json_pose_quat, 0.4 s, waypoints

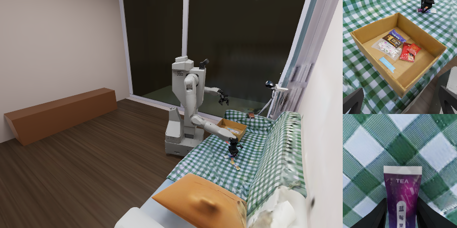R 554 -472 12, 14 8 -99, 50 -87 0, 35. L 427 193 322, 33 -75 -57, -88 -46 9, 89. Base. Camera 315 -1975 1154, -26 86 -43, 96 29 0
{"right": {"position": [0.554, -0.472, 0.012], "rotation": [0.022, -0.963, -0.257, -0.077], "gripper": 0.035}, "left": {"position": [0.427, 0.193, 0.322], "rotation": [0.274, 0.768, -0.441, 0.375], "gripper": 0.089}, "base": [0.000, 0.000, 0.000]}

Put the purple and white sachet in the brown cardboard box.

{"right": {"position": [0.553, -0.458, 0.125], "rotation": [0.010, -0.941, -0.329, -0.078], "gripper": 0.029}, "left": {"rotation": [0.275, 0.768, -0.441, 0.374]}}
